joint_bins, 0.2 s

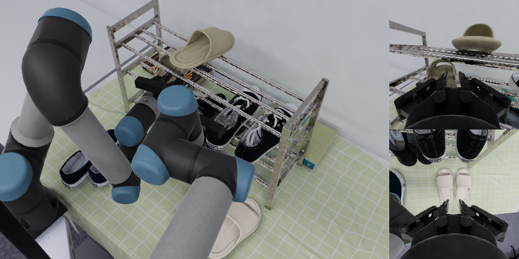R joints -164 -111 125 -107 -99 16, 303 -109 261, 10 -13 -99, 0 -99 13, 28. L joints -230 -61 136 -242 -26 -16, 552 188 258, 96 25 -10, 25 -96 8, 30. Camera -90 -412 1065, 49 40 -78, 63 -78 0

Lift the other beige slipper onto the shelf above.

128 128 128 128 128 128 85 133 130 123 128 122 131 89
